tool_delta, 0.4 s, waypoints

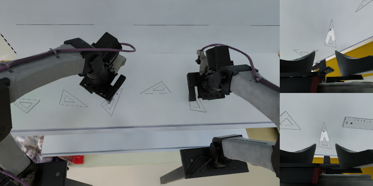R 268 672 337, -5 93 36, 99 0 12, 75. L -105 645 324, 12 98 17, 86 -2 -51, 76. Camera 713, 5 89 46, 100 -5 0

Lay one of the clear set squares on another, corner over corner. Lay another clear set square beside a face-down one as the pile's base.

R502499501499501501499 L518524536502500500499
